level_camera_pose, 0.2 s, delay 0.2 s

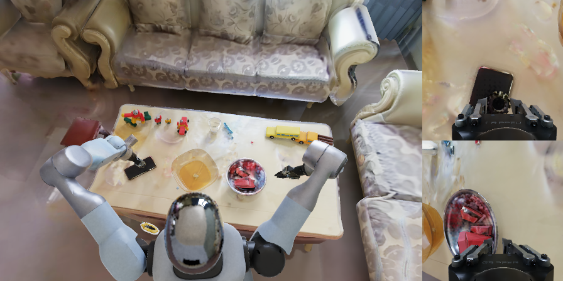R 360 1209 532, -59 79 15, 77 61 -19, 17. L -373 1251 625, 18 96 19, 73 0 -68, 41. Camera 1331, 1 85 53, 100 -1 0
R590802383441579515577561481017 L407813406518596519573500432041

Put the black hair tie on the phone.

R590802383441579515577561481018 L402820407518596519573500432031
